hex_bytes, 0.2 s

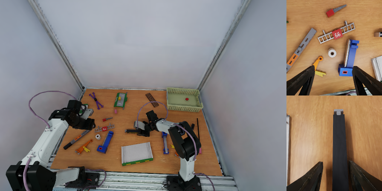R -34 873 356, -69 72 0, 4 3 100, 41. L -342 719 332, 15 96 23, 98 -12 -14, 60. Camera 895, 0 77 63, 100 0 0

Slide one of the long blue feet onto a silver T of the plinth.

7EF8247567B37AC8838D170E7DC89481F76B4FE593
